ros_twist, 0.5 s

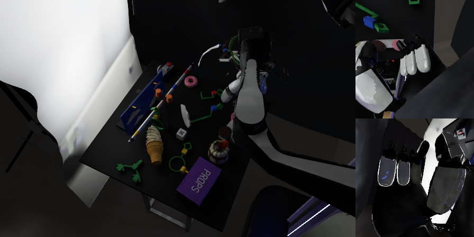R 495 -414 233, 16 46 -87, -95 30 -1, 17, tips 36 92 69, 38 50 74, 22 74 7, 37 72 -7, 50 71 -23. L 330 -133 80, 31 65 -69, -50 -51 -70, 45, tips 23 -106 80, 23 -35 81, 19 -76 9, 34 -74 0, 49 -77 -18. Camera 273 443 832, 21 -50 -84, -92 -40 0

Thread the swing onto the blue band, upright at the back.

right_twist: {linear: {x: 0.000, y: 0.000, z: 0.000}, angular: {x: 0.00, y: 0.00, z: 0.00}}
right_gripper: {position: 0.021}
right_thumb: {thumb_x: 0.000, thumb_y: 0.000, thumb_z: 0.000}
right_index: {index_x: 0.000, index_y: 0.000, index_z: 0.000}
right_middle: {middle_x: 0.000, middle_y: 0.000, middle_z: 0.000}
right_ring: {ring_x: 0.000, ring_y: 0.000, ring_z: 0.000}
right_little: {little_x: 0.000, little_y: 0.000, little_z: 0.000}
left_twist: {linear: {x: -0.002, y: -0.001, z: -0.005}, angular: {x: 0.01, y: 0.01, z: -0.03}}
left_gripper: {position: 0.043}
left_thumb: {thumb_x: 0.000, thumb_y: 0.000, thumb_z: 0.000}
left_index: {index_x: 0.000, index_y: 0.000, index_z: 0.000}
left_middle: {middle_x: 0.000, middle_y: 0.000, middle_z: 0.000}
left_ring: {ring_x: 0.000, ring_y: 0.000, ring_z: 0.000}
left_little: {little_x: 0.000, little_y: 0.000, little_z: 0.000}
